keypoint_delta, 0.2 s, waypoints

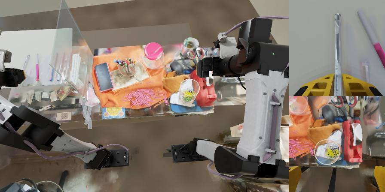R 257 483 307, -4 89 46, 100 1 8, 94. L -521 537 323, 2 74 67, 100 0 -3, 8. Camera 798, -1 93 38, 100 1 0

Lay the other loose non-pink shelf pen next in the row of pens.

R500500500 L502492500488501500504500500
